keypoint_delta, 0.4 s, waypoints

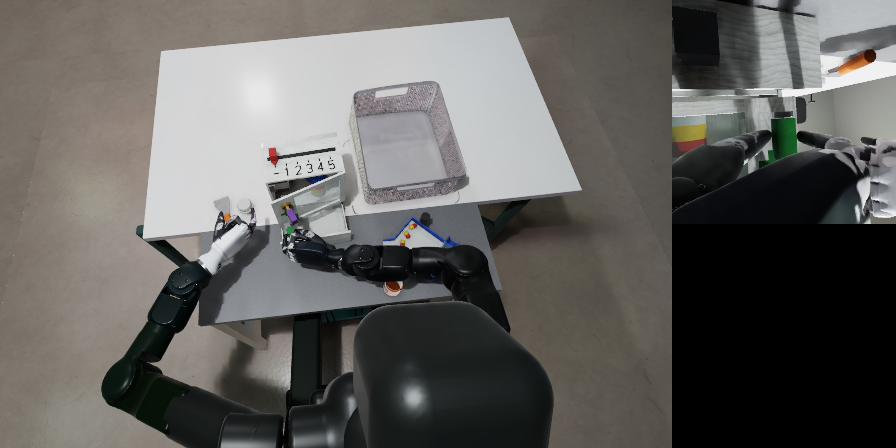R -136 936 388, -51 39 77, -85 -6 -53, 22, tips -15 83 173, -17 131 182, -23 96 122, -42 99 120, -60 102 115. L -278 901 434, -17 16 97, 98 1 17, 69, tips -4 82 171, -7 165 179, 4 105 117, 24 109 118, 42 111 116. Camera 1043, -2 91 40, 100 2 0

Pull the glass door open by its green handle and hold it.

R585502444479497487516499510t500500500 L500501500506500500495500498t500500500i500500500
